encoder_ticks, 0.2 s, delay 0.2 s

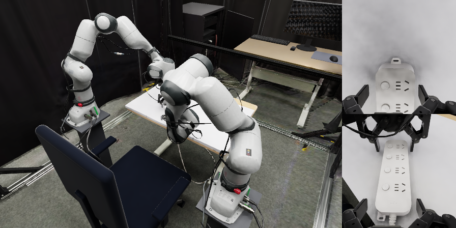R joints -70 -39 142 -145 5 211 35, 259 -2 32, 48 48 -74, 70 -71 -1, 89. L joints -9 32 -40 -123 33 143 -117, 363 101 24, -1 0 -100, 70 -71 0, 90. Camera -623 -627 910, 64 46 -61, 58 -81 0
1247,1608,3666,403,2107,4448,2450,89,1951,2416,1592,651,2424,3678,720,90

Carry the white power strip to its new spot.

1252,1575,3657,422,2090,4455,2481,88,1940,2424,1602,658,2435,3683,713,88
